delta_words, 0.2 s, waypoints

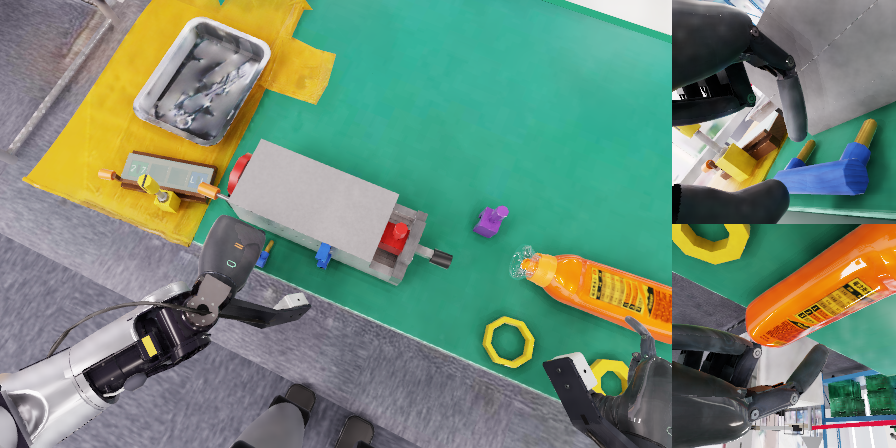R 391 649 0, 0 79 62, 68 -45 58, 98, tips 44 67 148, 60 164 151, 32 95 72, 10 104 72, -13 111 70. L -154 732 156, -27 92 30, -40 18 -90, 27, tips 40 -127 100, 44 -128 147, 18 -97 70, -3 -104 71, -18 -108 68. Camera 759, 0 96 28, 100 0 0

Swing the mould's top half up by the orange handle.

L left 5 up 40 near 1 tipnear 1 tipright 2 open 8t500500503i500499500
